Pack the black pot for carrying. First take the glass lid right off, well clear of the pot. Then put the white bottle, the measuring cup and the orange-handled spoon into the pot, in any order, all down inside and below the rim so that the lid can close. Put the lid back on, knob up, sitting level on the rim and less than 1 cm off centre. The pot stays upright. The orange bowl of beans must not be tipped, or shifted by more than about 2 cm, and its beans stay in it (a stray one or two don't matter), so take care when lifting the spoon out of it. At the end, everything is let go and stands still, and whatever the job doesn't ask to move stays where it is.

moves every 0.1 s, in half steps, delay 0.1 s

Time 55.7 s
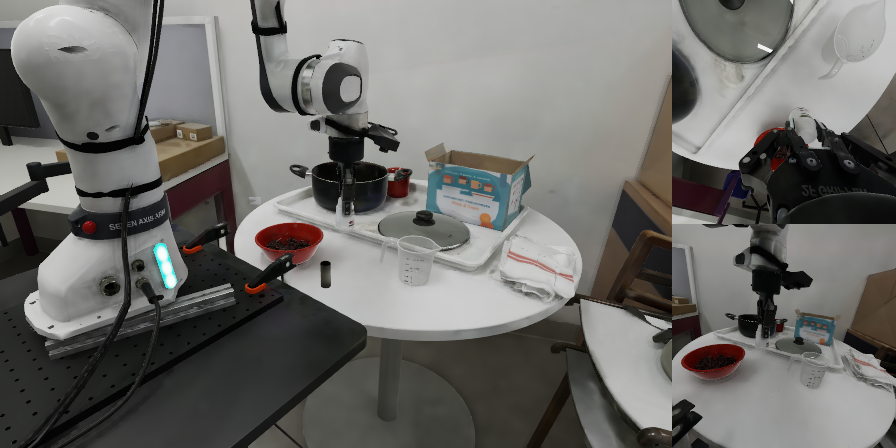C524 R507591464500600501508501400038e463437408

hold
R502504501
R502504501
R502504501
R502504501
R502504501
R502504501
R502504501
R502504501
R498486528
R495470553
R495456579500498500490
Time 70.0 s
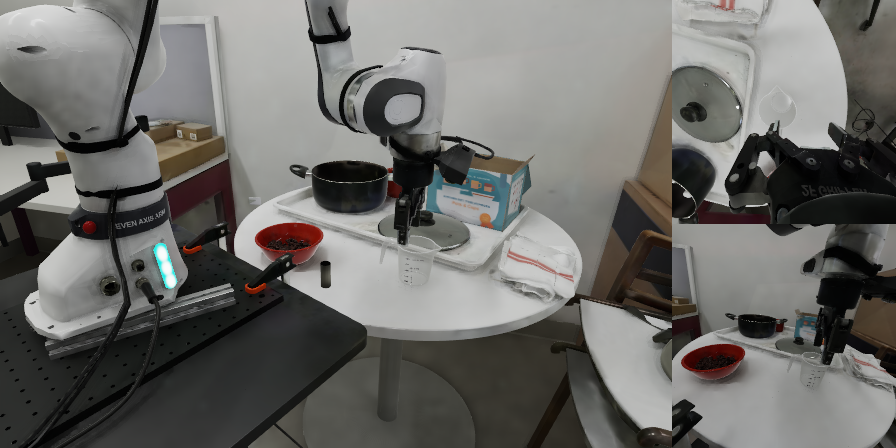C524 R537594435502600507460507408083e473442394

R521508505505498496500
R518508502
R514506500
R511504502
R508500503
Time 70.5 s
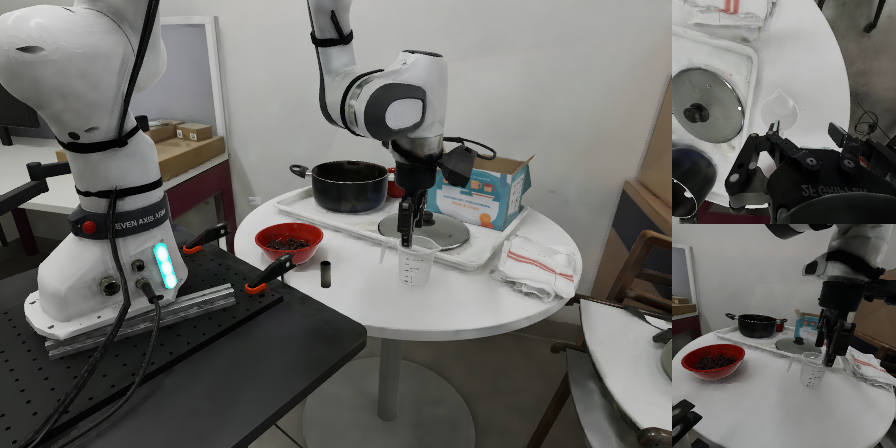C524 R540595435504599509462510408083e475443393

R503500502
hold
hold
hold
hold
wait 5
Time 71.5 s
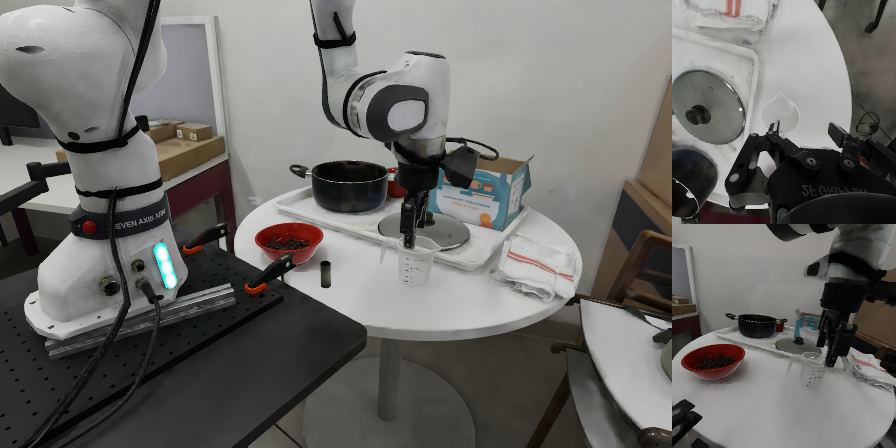C524 R540595435504599510461511408083e476443393

R499528504500500500461
R504558508500500500461
R508584510500500500464
R512578511501500498475
R513556509499500497485
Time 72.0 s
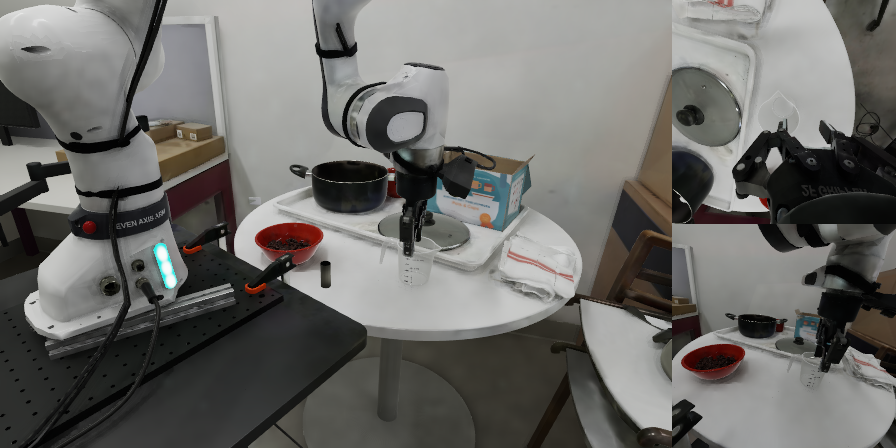C524 R540601435503599510462510408054e479446395

R514530507
R515510506
R513500506
R509498504
R506500502
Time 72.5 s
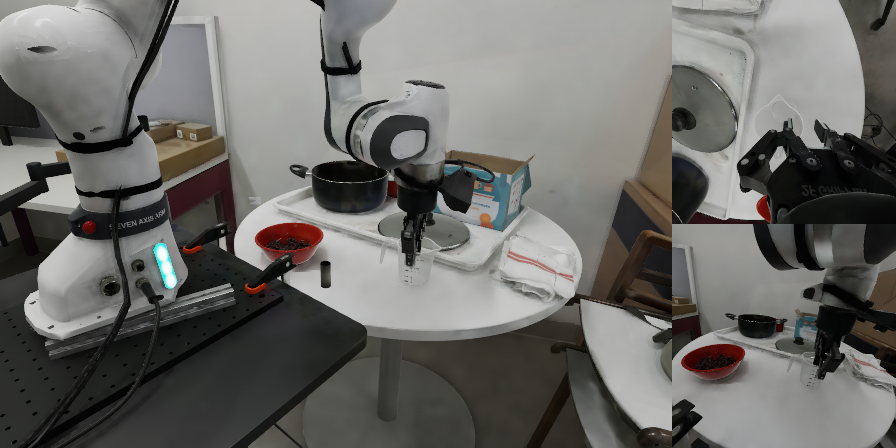C524 R541606436503599510463510408044e483450396

R503502499500502500460
R500502500500502500460
R500502500500502500460
R500502500500500500469
R500502500500500500480
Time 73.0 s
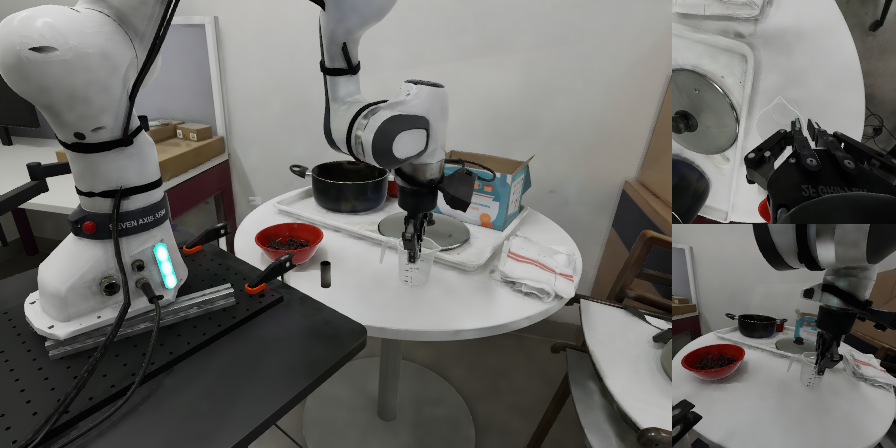C524 R541606436504599509461510408014e483450396

R500502500500500500490
hold
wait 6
R500462500
R500422500
R497374501
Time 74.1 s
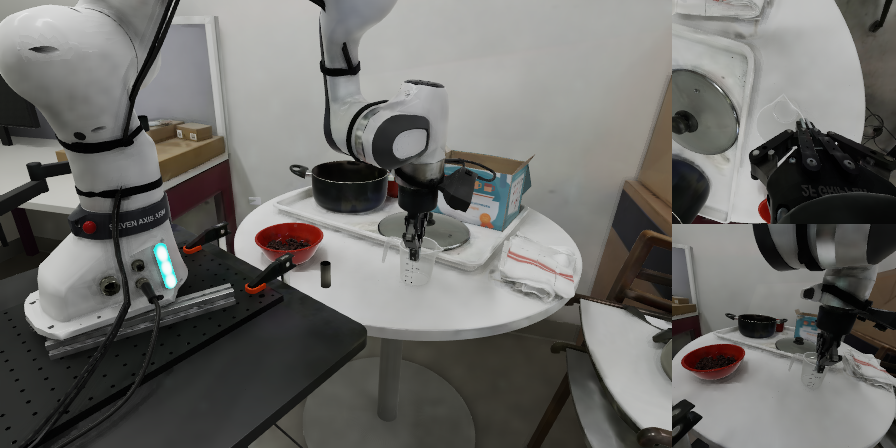C524 R542605437505599510462511408003e482450396

R493336495
R487360487
R476402479496496502496
R467450477498496503496
R465478481498496506496
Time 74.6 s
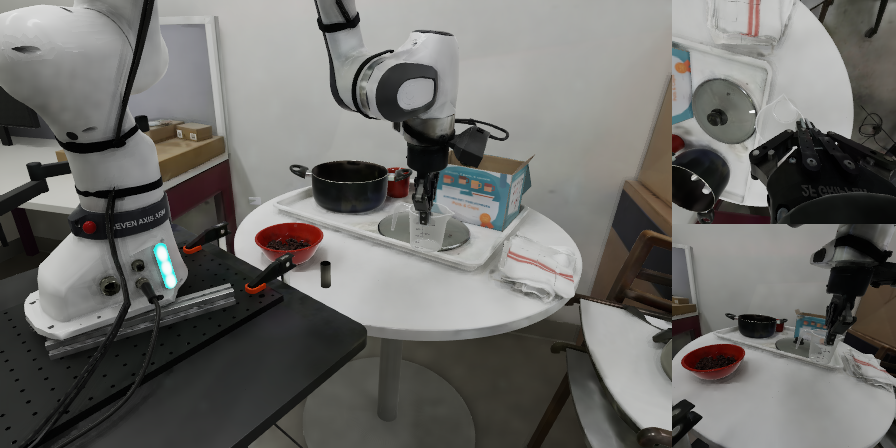C524 R545586439506599510460512409003e472440393

R470488484498496506496
R475486487499496504496
R482484490
R488484492
R493488495
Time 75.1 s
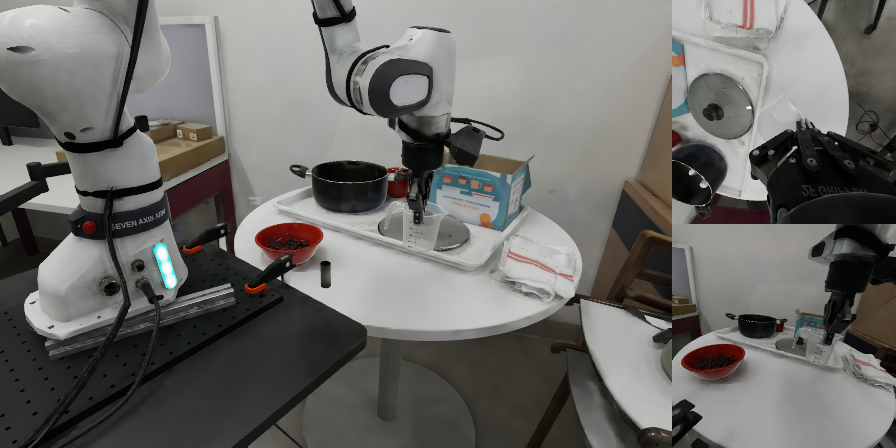C524 R542585437504599510461511409003e470439392

R498492499
hold
hold
R502504501
R502506501
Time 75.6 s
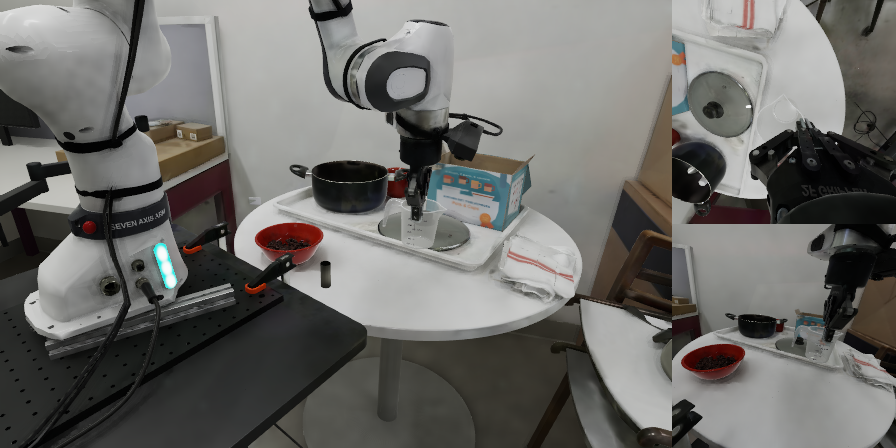C524 R541584436504599510461510408003e467437393

R503504502
R503504502
R503504502
R503504502
R503504502
R499486526500506500496
R493468549500512500496
R486444587500522500496
R479424616498530499496
R476426620498530499496
R476438612496530499496
R478454599496528499496
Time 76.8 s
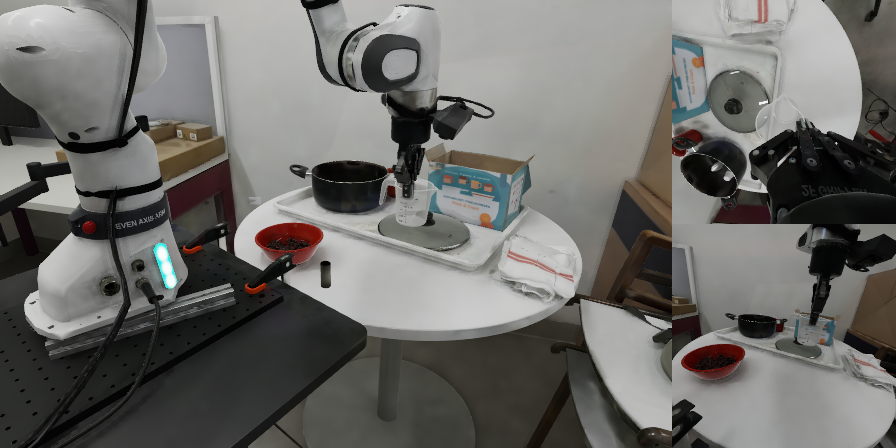C524 R538576453505599510450511414003e464435398

R486472566497522501496
R490482564498520499496
R493490568497522498496
R491494581497524498496
R494498569496518499496
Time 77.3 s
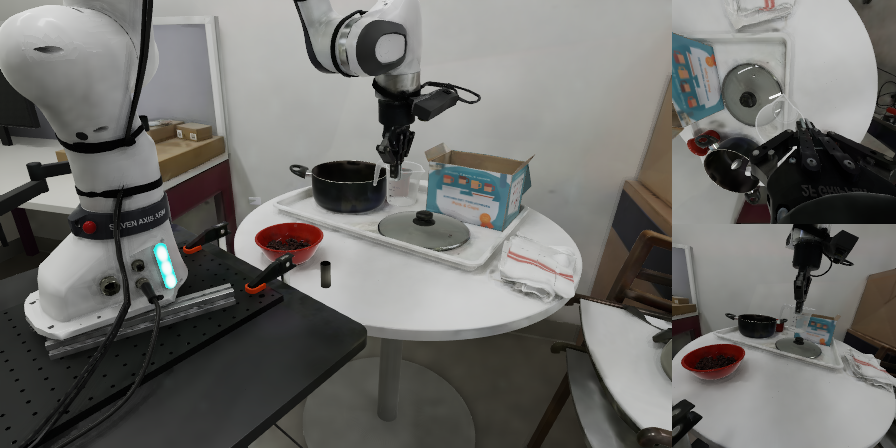C524 R533571468506599510439511421003e461435403

R495502574496518499496
R500504578496520499496
R501506588497524498496
R502506572497518498496
R501508576497518498496
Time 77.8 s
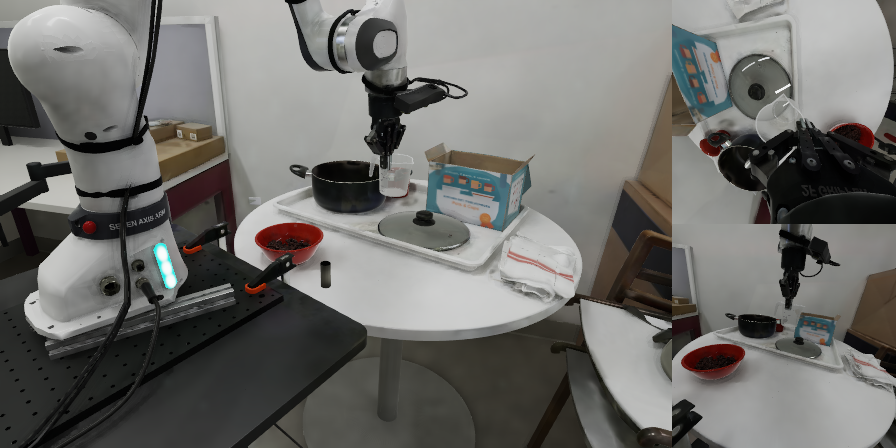C524 R529570484506599509430511429003e463437408

R502506579497520498496
R499506589497522498496
R501506573497518498496
R500506578497518498496
R502508582497520498496
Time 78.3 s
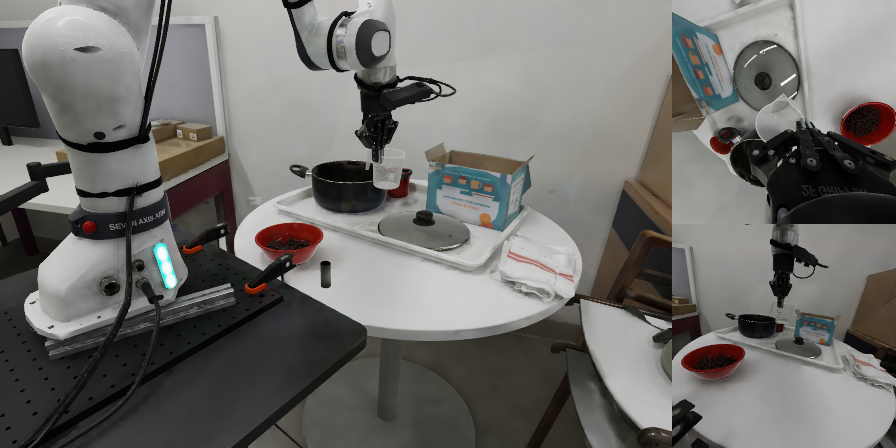C524 R526570496507599508424510436003e465440414

R501508590495524497496
R504508575495518497496
R502508579495518497496
R504508583496520495496
R502508593496524495496
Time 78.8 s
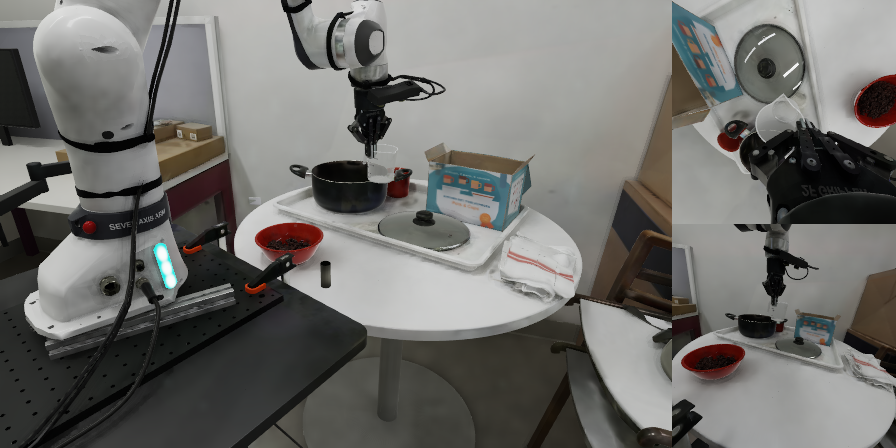C524 R523570511507600507417509445003e467444421

R504508575496518495496
R503510580496518495496
R506510584496520495496
R503508594496524495496
R505508578496520495496
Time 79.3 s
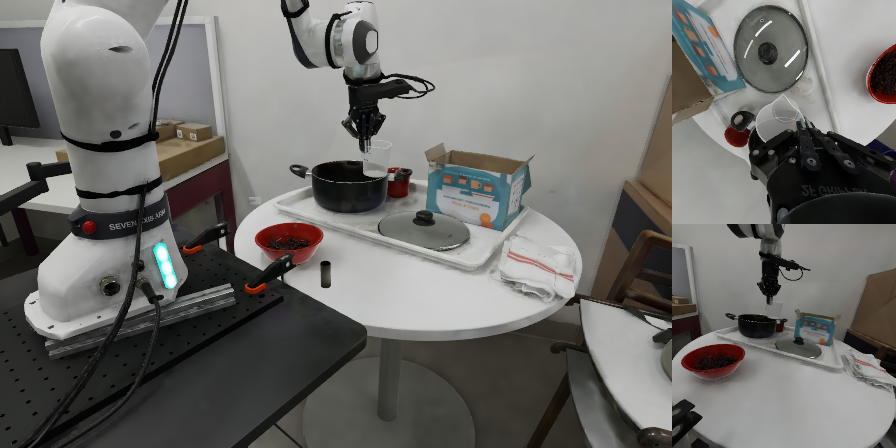C524 R520570524507600506412509454003e468449428

R504510583496520495496
R505510585495520494496
R505510595495522494496
R506510579496518492496
R506512584496520492496
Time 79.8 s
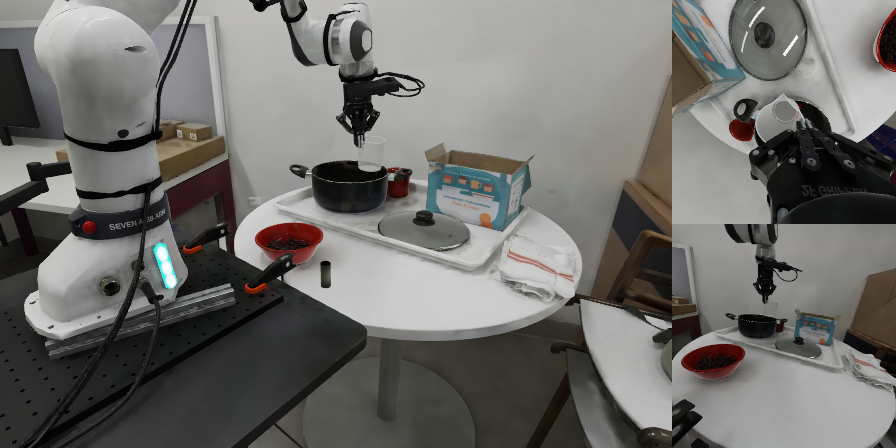C524 R517570539506600505407508464003e468456437

R505514588496522492496
R505514598496524492496
R507514582497520493496
R508538573497516493496
R511562566497516493496
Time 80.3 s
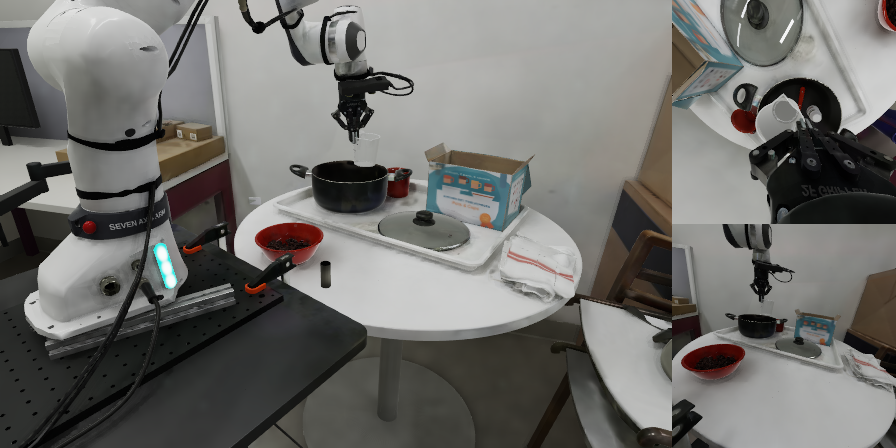C524 R514571553507600504404507474003e467465446

R511578561496516492496
R513594548496512492496
R514604536497508491496
R516602523497506491496
R521580519500504490496
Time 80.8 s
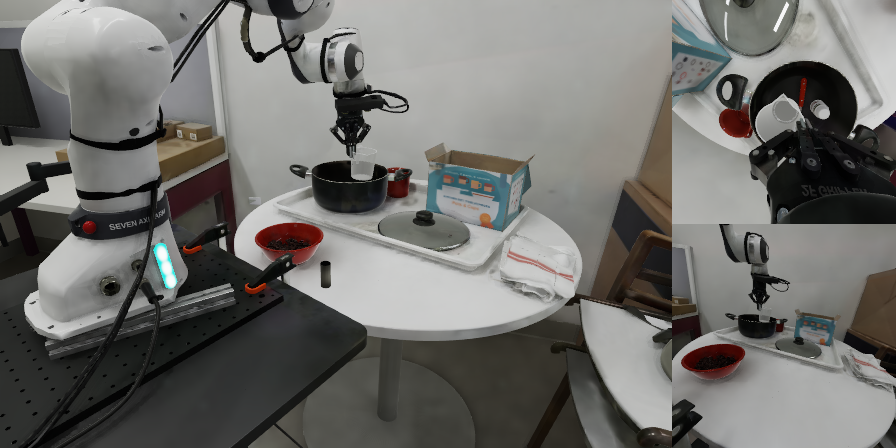C524 R513585559505600502402506479003e468477454

R521566519501504488496
R520556521502504489496
R518550520502502489496
R515546520501502488496
R515540520502502487496
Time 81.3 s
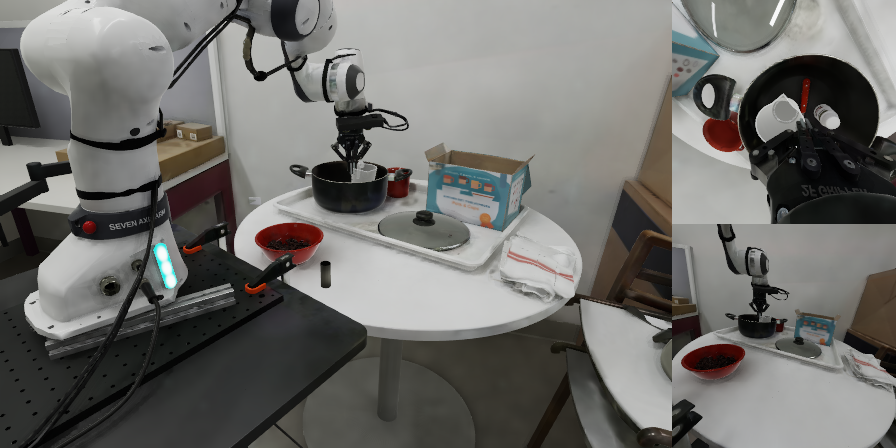C524 R513596559505600501402505480003e469485456

R515534520502502487496
R514530519502502487496
R515528517501502488496
R516528516501502488496
R516528516502502489496
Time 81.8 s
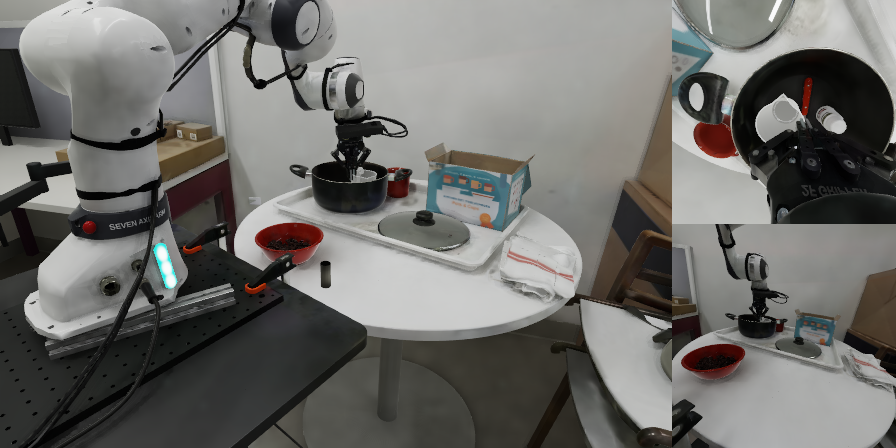C524 R513602559505600501402505480003e469489457

R516524516502502489496
R514518515501502488496
R514512515501502488496
R513512513501502488496
R513512513501502488496
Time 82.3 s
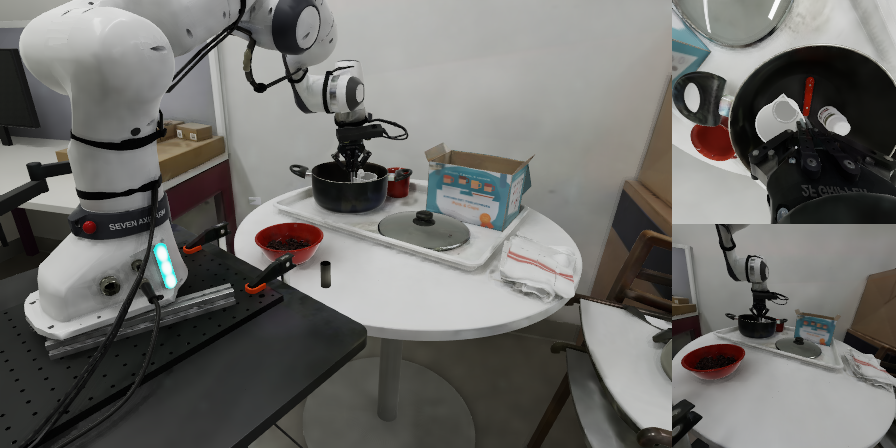C524 R514603560505600501402505480003e469491457

R513512513501502488496
R509512511501502491496
R506510509
R504508505
R503506499
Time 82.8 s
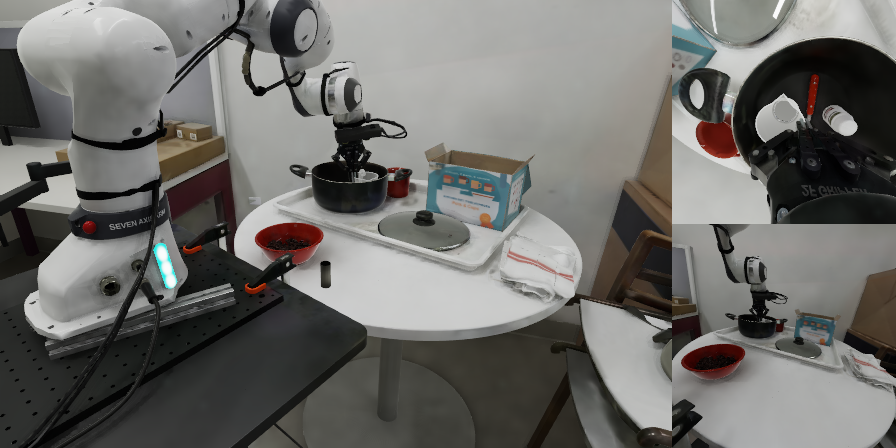C524 R515604561510599502402510481003e467492459

R502506497
R501506496
R501506496
R501506496
R501506496
R501506496
R501506496
R501504496
R501504496
R501504496499500502532
R501504496499500502532
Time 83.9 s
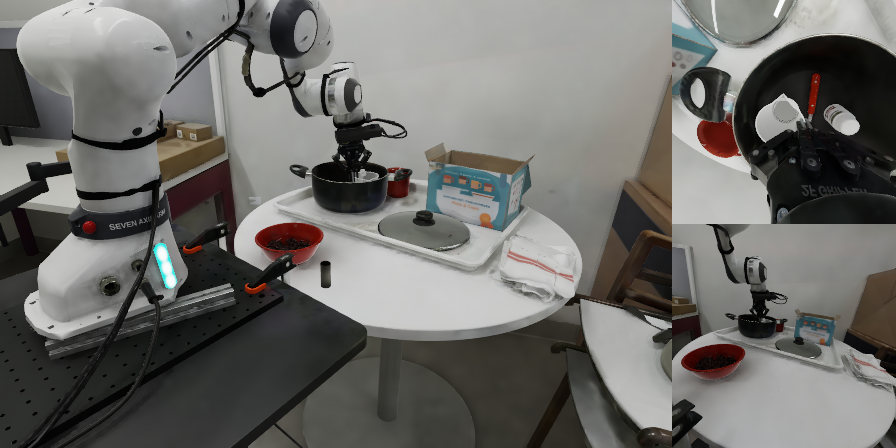C524 R515604562511599502402511481004e467493459

R501504496499500502530
R499496502500498500520
R499484504500498500510
R500480507
R497482505
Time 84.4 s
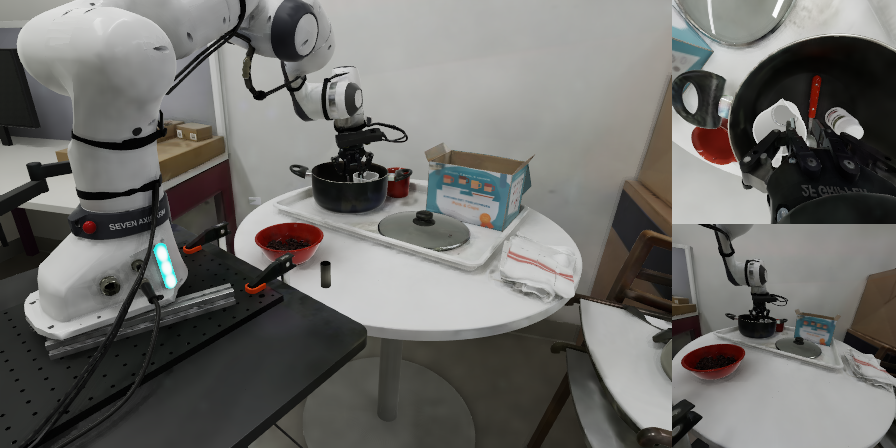C524 R516606561510599502402511481035e468494459

R493488500
R491492496
R492494494
R493496493
R497496493
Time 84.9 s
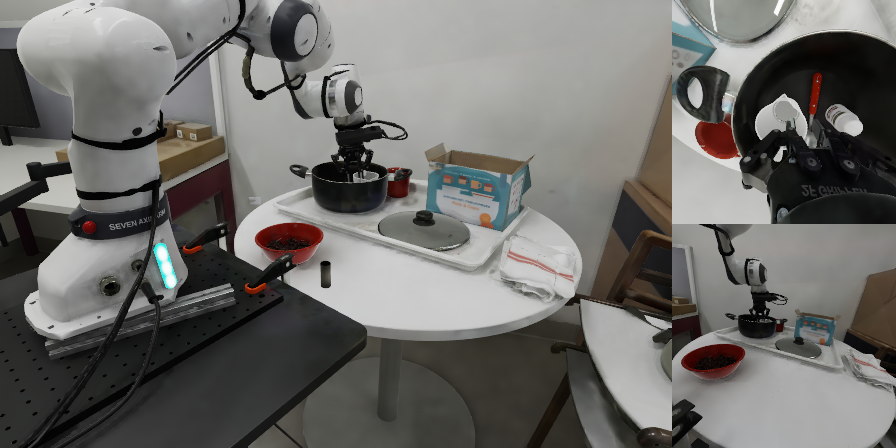C524 R515605562510599502402511481035e467494459

R499466494
R499436494
R511402481502504501500
R520380463501506503500
R534408436498512506515
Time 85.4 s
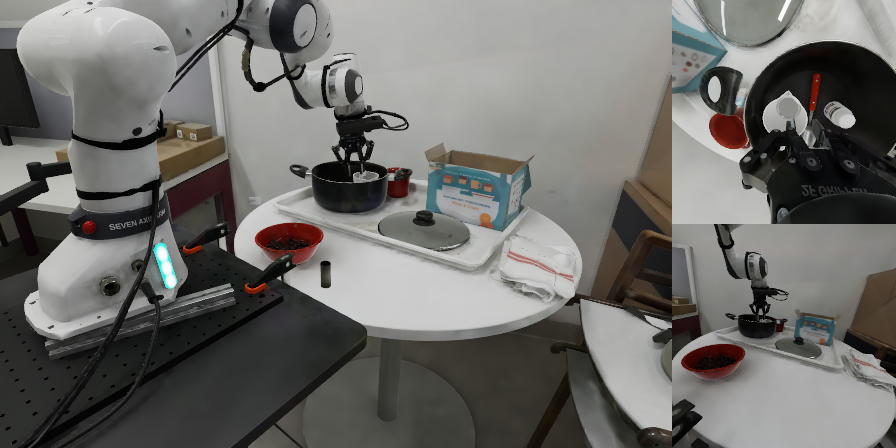C524 R518594562512599502403512481035e468488457

R542444417499516509515
R544480407499518512513
R528502424500514510500
R527510429502514511512
R528508434505516511512
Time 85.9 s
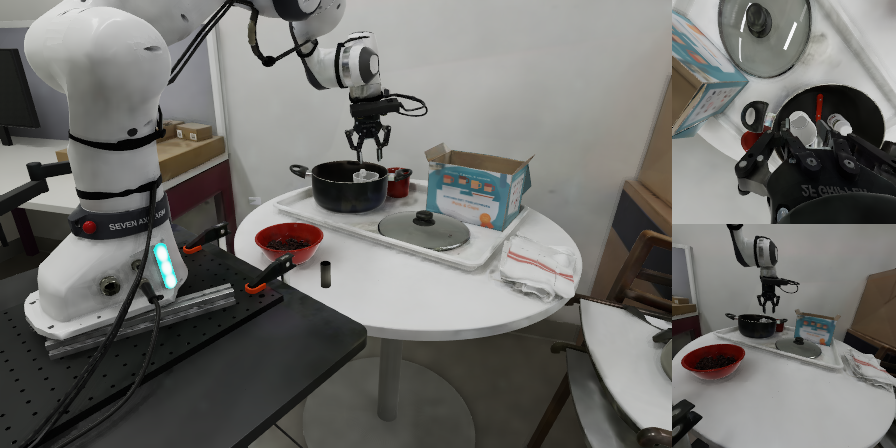C524 R527586550510599498401510488051e471478451

R537506431506518509511
R532502447507514507500
R537502443507514507511
R539502439507516507511
R544504433507516507508
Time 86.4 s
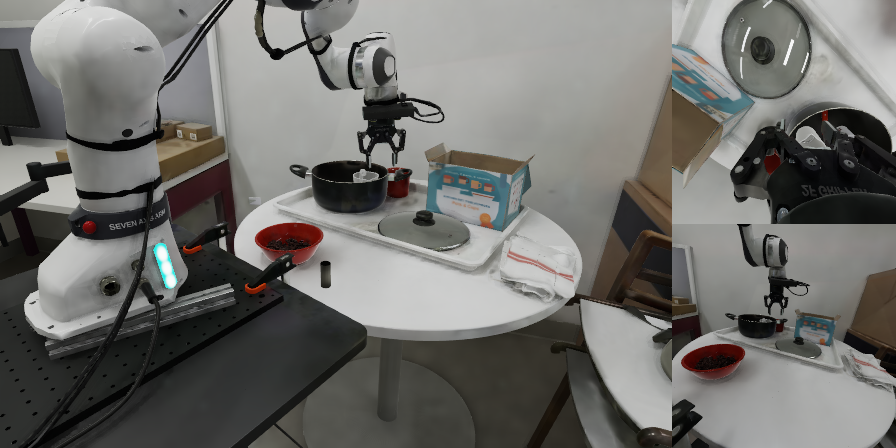C524 R535586538506600497400506497070e475474446

R536504447508514506500
R538506444508514506511
R541510441507516505512
R548512433507518505511
R539510447508514503500
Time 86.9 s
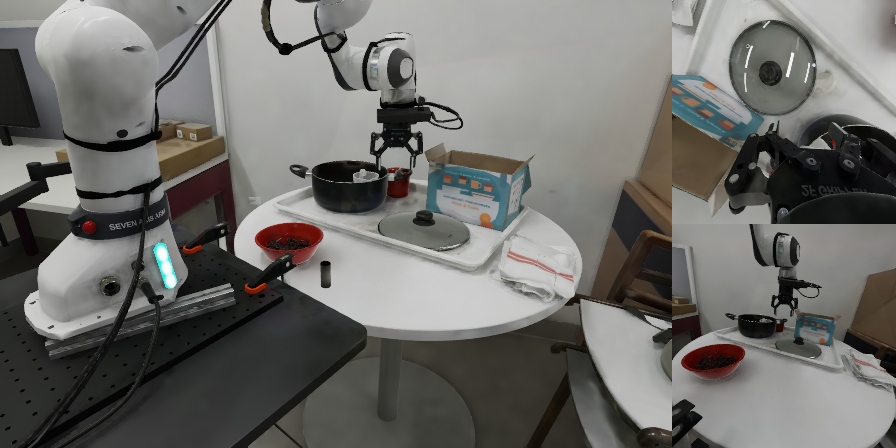C524 R544587525502600496400502507085e479472440

R542520446508510503500
R543528444508508503500
R545534441506506502500
R540532452507506500500
R534536460507504500500
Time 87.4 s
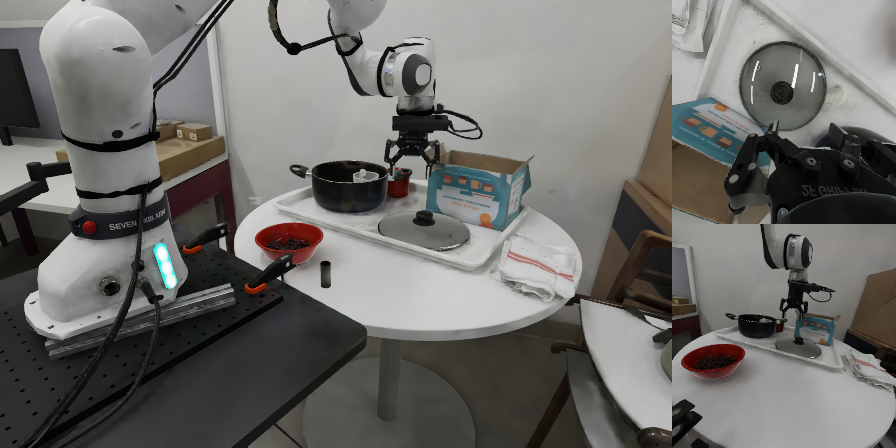C524 R552590515500600496401501510085e483472436

R530538470507504500500
R526538476507504500500
R524538483508504498500
R523536487508502498500
R521532490508502498500
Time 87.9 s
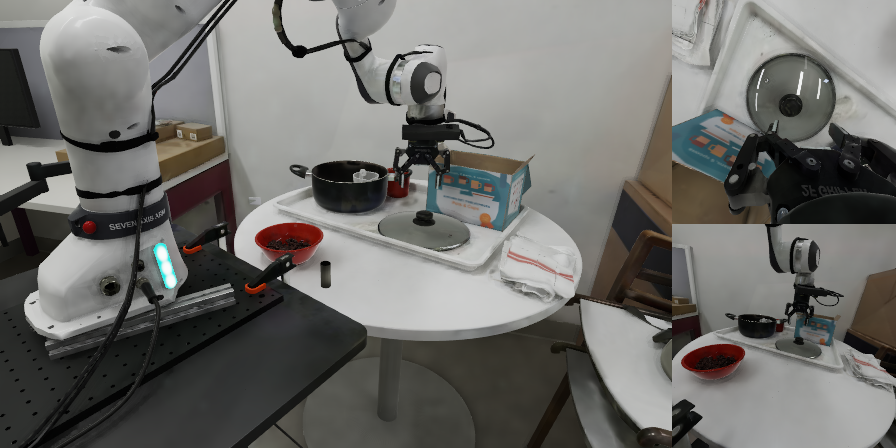C524 R556594508500600496401501511085e485473434

R520530492507502500500
R519528494507504500500
R519528494508504498500
R521528495508504498500
R518526498508502498500
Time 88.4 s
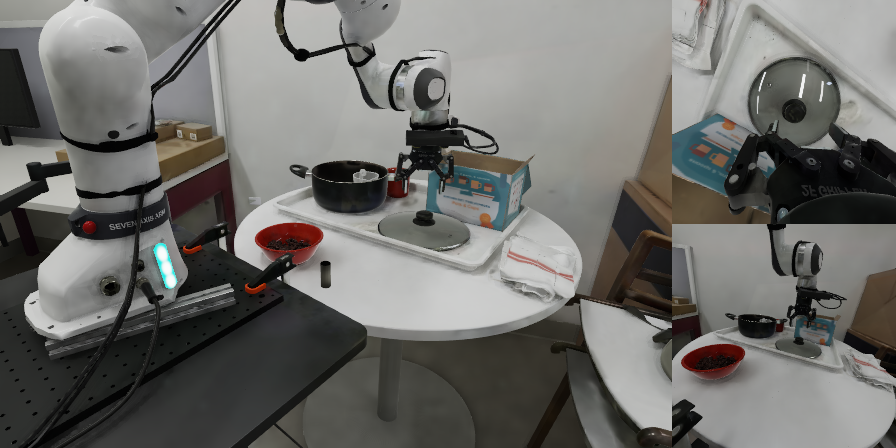C524 R558597505500600496401500511085e486474433

R514522500507502500500
R512518503507502500500
R511516505508504498500
R510516507508504498500
R510516507508504498500
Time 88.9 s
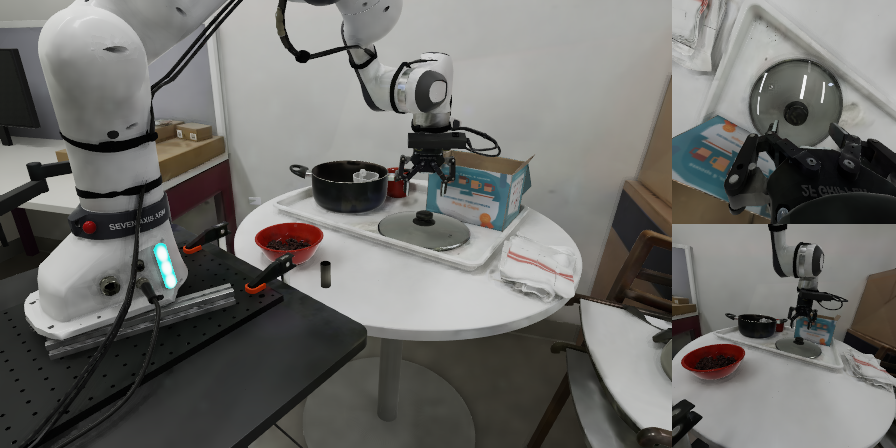C524 R559598505500600497401500511085e487474432

R508514503506502499500
R504512501
R503506499
hold
hold
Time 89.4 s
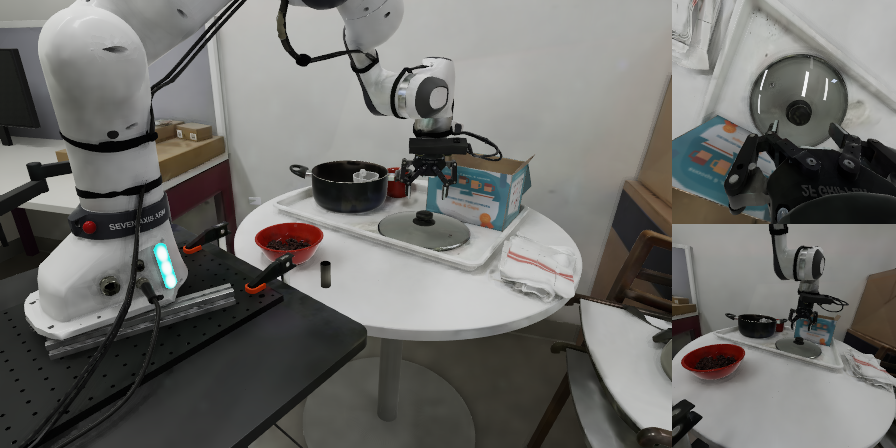C524 R560600505501600500401501512085e487476432

R499496502
hold
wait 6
R498526499500500500485
R498556499500500500485
R498586499500500500488
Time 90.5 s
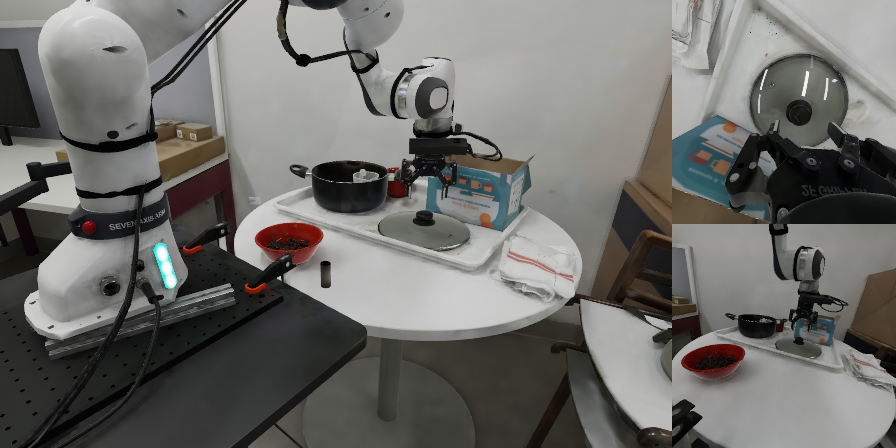C524 R560600505501600500401501512077e487476433

R500582500
R506562502
R511534505
R515514506
R517506507
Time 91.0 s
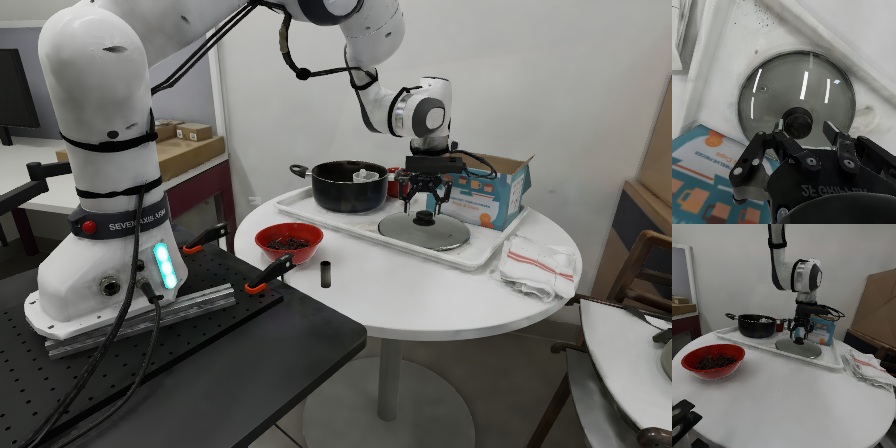C524 R558610504499600500401499512070e489481433

R514508505
R512510503
R508512503498500499460
R506510502498500499460
R504508501498500499460
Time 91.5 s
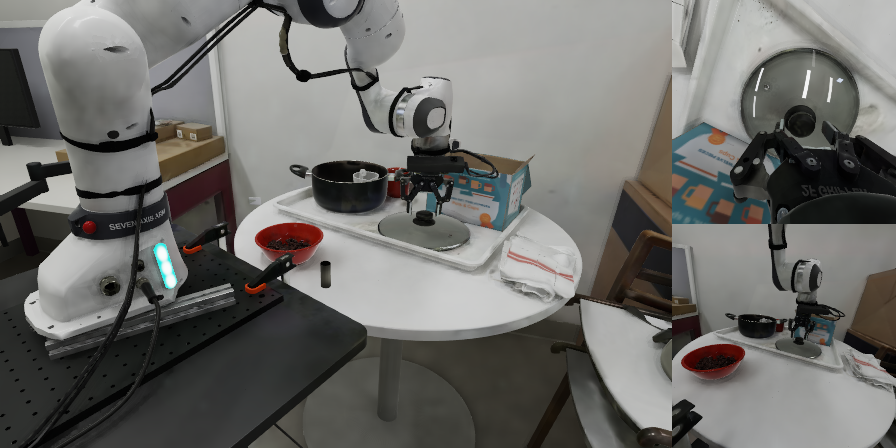C524 R559611505500600500401500512061e489482434

R503502499498500499460
R501500498498500499460
R501500498498500499460
R501500498498500499460
hold
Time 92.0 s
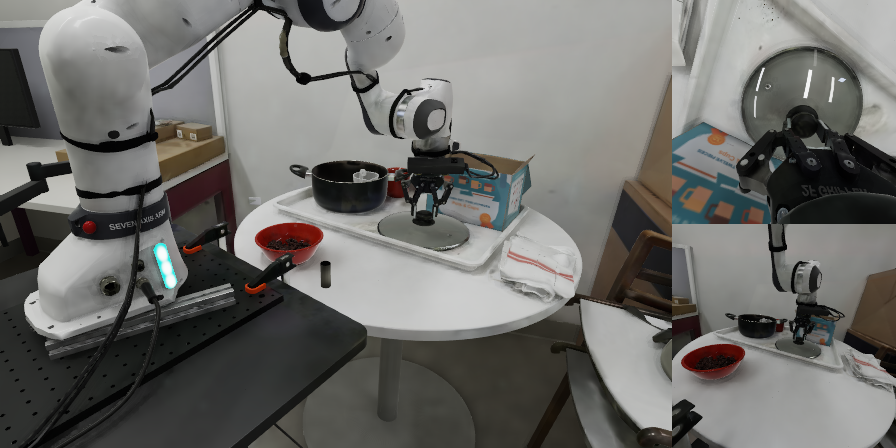C524 R560611505501600500401501512046e489483434

hold
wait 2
R499470494
R496440492
R489396485
R480352479
